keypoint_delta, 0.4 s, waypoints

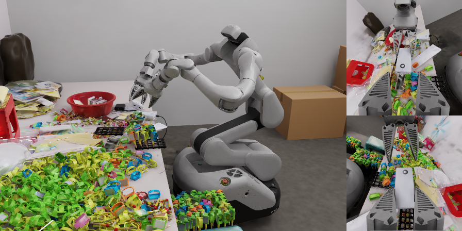R -217 609 1909, -26 66 -70, -88 -47 -12, 70. L -175 576 1801, -53 69 50, 84 51 19, 94. Camera 839, 0 34 94, 100 0 0

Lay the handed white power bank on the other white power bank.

R514521546483484487490520530 L526491467488494503499503489
